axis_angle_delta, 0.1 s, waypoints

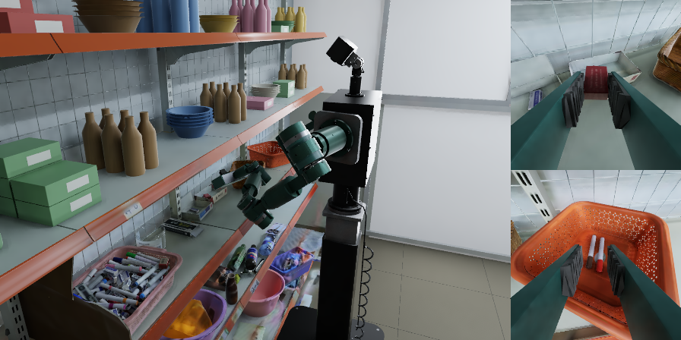R 458 -749 133, 81 -10 -58, -12 -99 -1, 28. L 541 -60 107, 74 -39 -54, -44 -90 4, 24. Camera -225 1396 779, 35 -87 -34, -93 -37 0

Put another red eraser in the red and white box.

right position: 0.1 0.0 0.0; rotation: -0.05 0.48 -0.88 0.3; gripper: 2.8
left position: 0.8 -0.7 0.0; rotation: -0.90 0.40 -0.14 0.5; gripper: 0.0
